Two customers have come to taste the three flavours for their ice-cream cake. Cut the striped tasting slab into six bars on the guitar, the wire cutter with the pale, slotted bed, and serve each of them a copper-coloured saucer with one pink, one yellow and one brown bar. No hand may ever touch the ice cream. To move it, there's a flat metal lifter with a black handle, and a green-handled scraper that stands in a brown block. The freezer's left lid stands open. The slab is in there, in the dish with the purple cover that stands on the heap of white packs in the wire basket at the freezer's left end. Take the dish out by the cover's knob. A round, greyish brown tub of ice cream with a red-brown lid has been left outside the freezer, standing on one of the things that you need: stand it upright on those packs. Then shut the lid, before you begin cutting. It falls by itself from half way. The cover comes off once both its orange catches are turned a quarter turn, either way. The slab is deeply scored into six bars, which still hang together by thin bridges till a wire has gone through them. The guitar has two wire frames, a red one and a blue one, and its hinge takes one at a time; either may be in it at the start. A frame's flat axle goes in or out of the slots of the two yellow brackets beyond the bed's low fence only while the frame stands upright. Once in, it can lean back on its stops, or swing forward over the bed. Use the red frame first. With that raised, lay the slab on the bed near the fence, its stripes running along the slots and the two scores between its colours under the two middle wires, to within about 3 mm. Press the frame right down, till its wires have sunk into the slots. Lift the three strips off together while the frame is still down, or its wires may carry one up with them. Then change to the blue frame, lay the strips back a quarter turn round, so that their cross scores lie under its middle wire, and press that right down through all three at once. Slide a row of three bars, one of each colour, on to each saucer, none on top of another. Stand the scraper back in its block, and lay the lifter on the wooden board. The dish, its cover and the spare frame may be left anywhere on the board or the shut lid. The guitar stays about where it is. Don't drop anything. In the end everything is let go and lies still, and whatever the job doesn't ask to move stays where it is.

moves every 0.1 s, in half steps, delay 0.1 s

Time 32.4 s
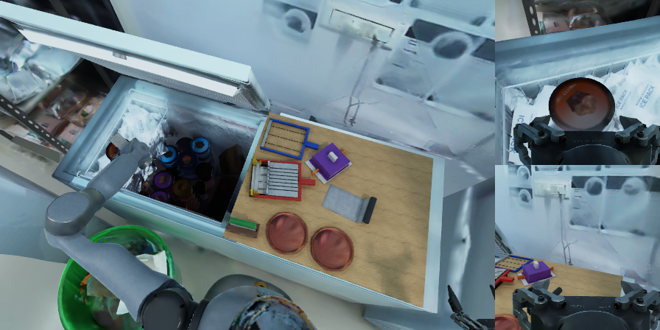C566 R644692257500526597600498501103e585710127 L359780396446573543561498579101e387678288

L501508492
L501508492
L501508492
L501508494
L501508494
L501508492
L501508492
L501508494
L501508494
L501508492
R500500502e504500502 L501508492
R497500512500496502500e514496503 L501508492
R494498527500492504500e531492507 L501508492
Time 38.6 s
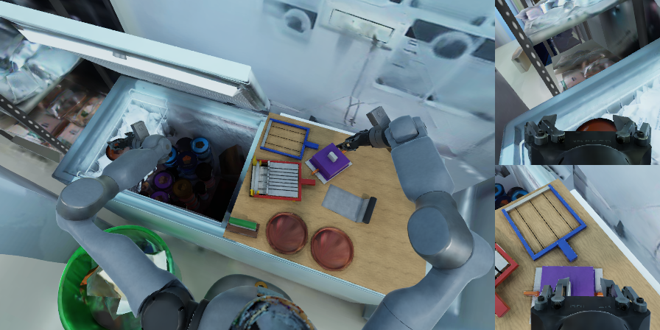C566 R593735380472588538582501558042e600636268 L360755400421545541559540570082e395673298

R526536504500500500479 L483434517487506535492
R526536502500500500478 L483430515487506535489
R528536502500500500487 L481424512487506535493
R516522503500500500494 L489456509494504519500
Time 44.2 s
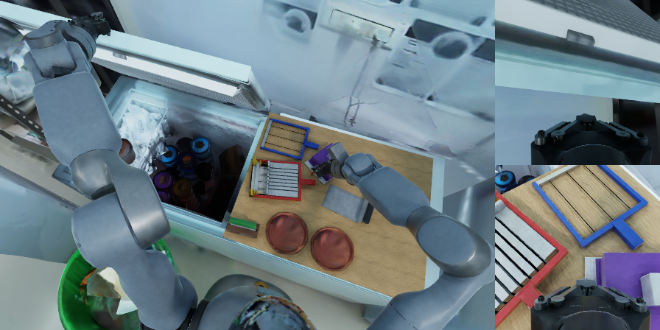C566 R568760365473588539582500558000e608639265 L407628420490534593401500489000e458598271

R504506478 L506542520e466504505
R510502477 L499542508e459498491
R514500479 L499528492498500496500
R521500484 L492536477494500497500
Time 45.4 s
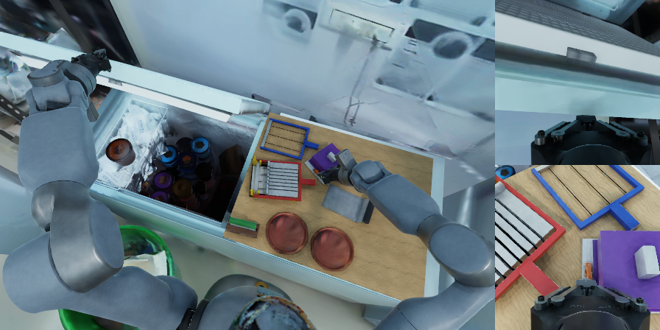C566 R573760359473588539582500558000e611637260 L401647406491542590400499490000e444596257

R519444506500500500510 L487548445492500499500
R541448511500500500527 L485548445494498499500e468502456
R558452519502502500520 L483550445494500499500e460504453
R562464523502502500528e492484495 L488550449494500497500
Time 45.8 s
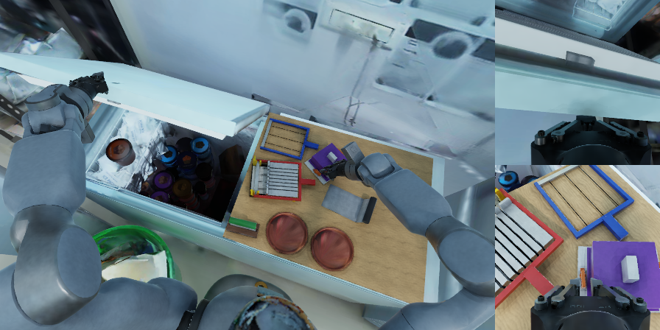C566 R577750360472588538581501559021e611633257 L398658395491546588400499490000e438595248

R558468527502502500518e486488503 L486548451494500497500
R553476536502500498512 L488550451494500499500e473506466
R552482544 L486550451494500499500e469508464
R532494527 L494530470
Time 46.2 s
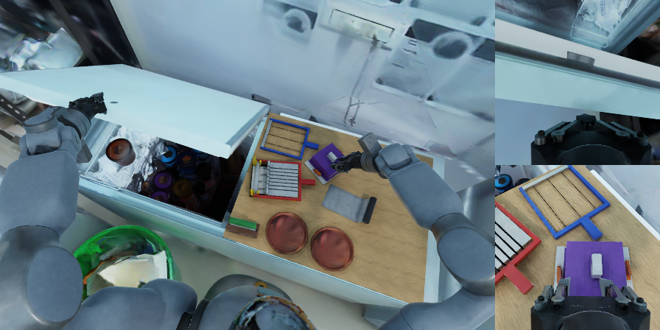C566 R588744365472588539581500558044e610632258 L395668384491551586400499490000e434596242

R515498511 L497508468498500498500
L499498460
L495498468e487506459
L500488482e483508465
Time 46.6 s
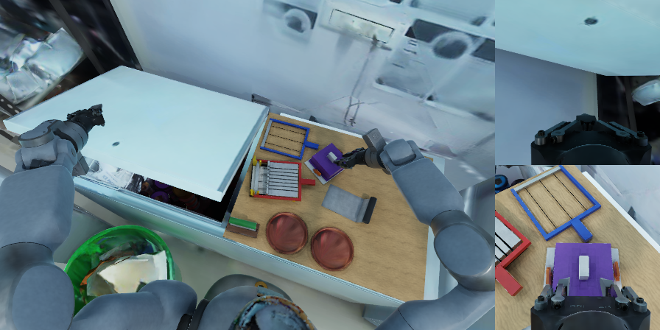C566 R591744368472588539581500558045e610633259 L394671377492552585400500490000e432597236

L503474490
L503468494
Re490496505 L501472494
Re490494505 L502476496e484508477
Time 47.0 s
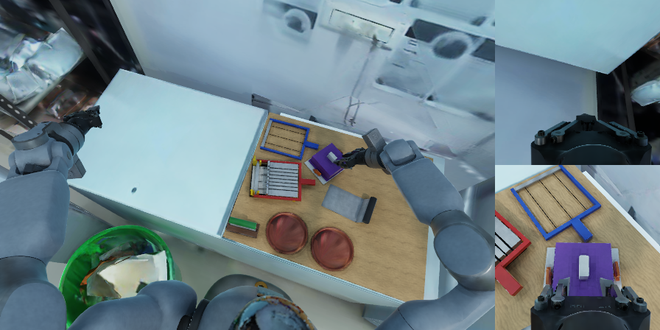C566 R591744368472588539581500558045e610633259 L394668375492553585400500490000e431597232

L500480498e478510478
L500480500
L500482498
L500482498
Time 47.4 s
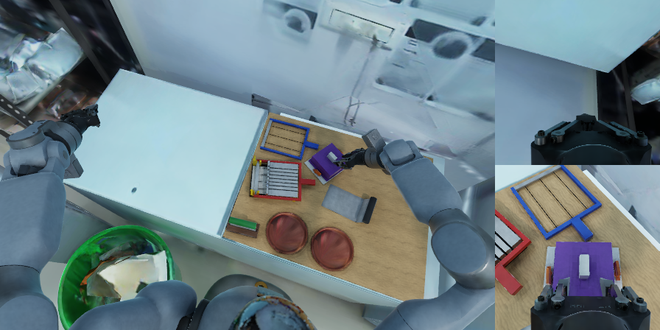C566 R591744368472588539581500558045e609633260 L394666374492553585400500491000e428598229

L500482498e485508483
L500484498e479510484
L500488500
L500492502
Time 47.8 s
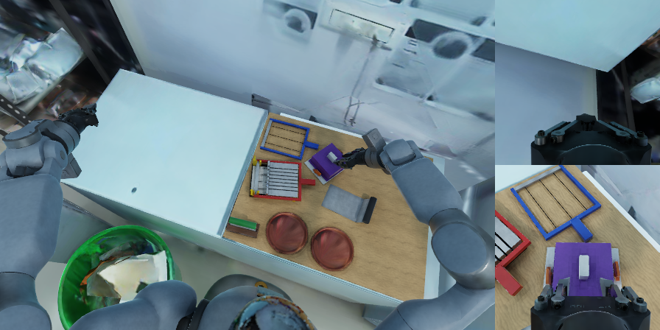C566 R591744368472588539581500558045e609633260 L394664373492553585400500491000e427599226

L498494502
L498494500
L500494500
L500496500
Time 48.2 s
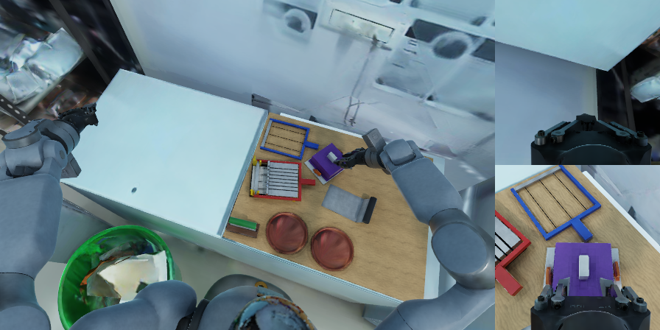C566 R591744368472588539581500558045e608633260 L394663373492552585400500491000e427599226

hold
L498496500
L498496500
L498496500
L500496500
L500496500
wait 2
R487510515 L526510500496506504514
R474520528 L552524498493514507506
R472532528498500500485 L568536496488518505505
R482536526498500500485 L568540496488518505500e484506501
R495524514500500500460 L568536498491520507500e480508500
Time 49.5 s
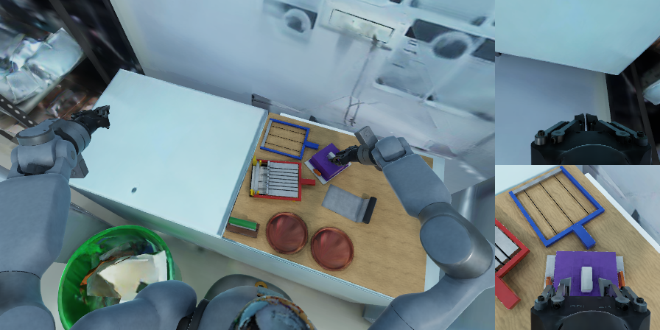C566 R586748372472588539581500559037e606636264 L404667373498556582400496500004e427599227

R500508504500502500467 L568534496492520505500
R502500502500502500481 L568534494492518505505
R500500500500500500485 L568538494490518505505
R500500500500500500485 L568538494490518505506e489504511
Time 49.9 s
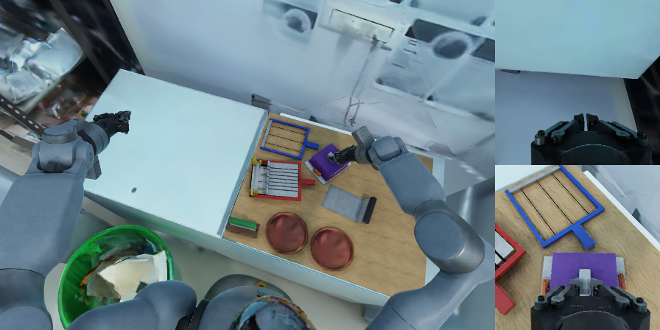C566 R586750374472588538581500558016e605638266 L417674372506561579401492514007e425600228

R500500500500500500485 L566536495492518505500e485506511
R500472500e509492489 L568536492492518503505
R500444500e504478482 L570534492490520505500
R500426504 L568538492490520505505
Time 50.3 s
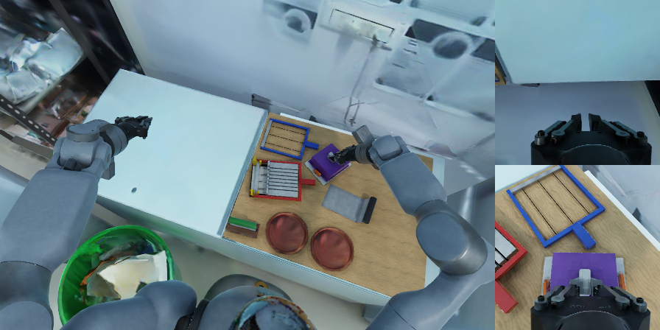C566 R586747373472588538581500558016e606637265 L430680371514566574404489527013e424600230

R500428504 L566538493492518505500
R502458504 L568538492492518505505
R502484504 L569538490490518503500e494502527
L565538491490518503505e492502529
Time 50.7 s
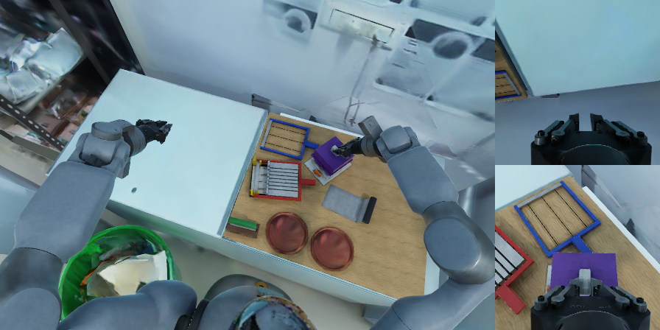C566 R586736374472588539581500558016e605632262 L444687370520570568409488540018e425599235

L565536491492520505500
L567536490492520505505
L567538490492518503500
L565538489492518503505
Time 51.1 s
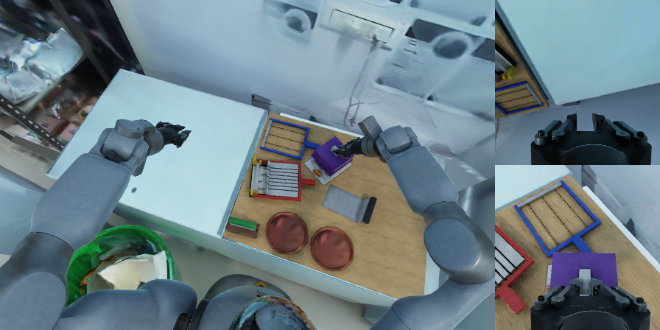C566 R586736374472588539581500558016e605632262 L457693369527574562416487552024e425599241

L565538489492518505500
Re492494503 L565536489492518505505
Re490494503 L565536489492520503500e501504540
L563536491494520502505e500506542
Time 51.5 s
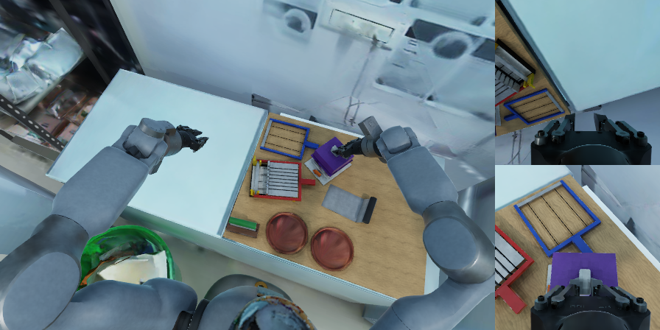C566 R586737373472588538581500558016e604632262 L470700367532578554424488563029e427599249

R498496502 L563534491494518502500
R498496502 L565534489492518503505
L563534491494518504500
L562532493494518504505
